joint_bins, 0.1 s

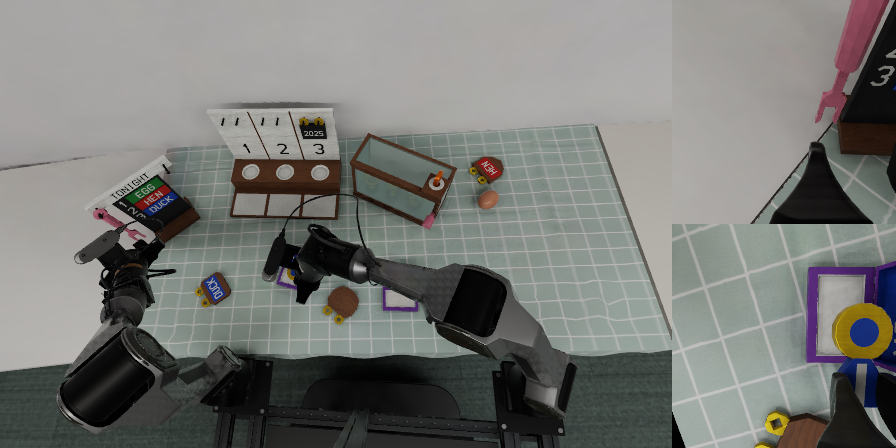R joints 66 124 -97 2 52 -12, 210 142 72, 7 25 -97, 97 -26 0, 23. L joints 49 79 -26 20 -13 -16, 256 539 125, 61 52 -60, 65 -76 1, 38. Camera 0 0 850, 39 10 -91, 2 -100 -9

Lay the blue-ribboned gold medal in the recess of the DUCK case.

128 131 130 128 124 127 0 127 128 128 126 128 130 95
